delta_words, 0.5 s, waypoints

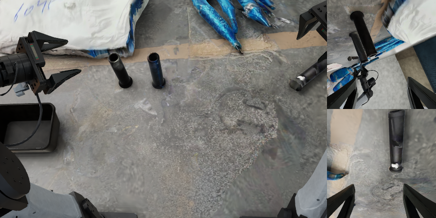R 299 572 395, -20 98 -1, 51 9 -86, 70. L -253 512 352, 70 50 52, -38 -35 85, 69. Camera 690, -7 91 40, 100 8 0

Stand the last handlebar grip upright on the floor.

R right 26 down 17 near 8 tipnear 3 ccw 5 tipright 5 open 1 L left 1 up 4 away 2 tipaway 1 tipleft 1 open 1
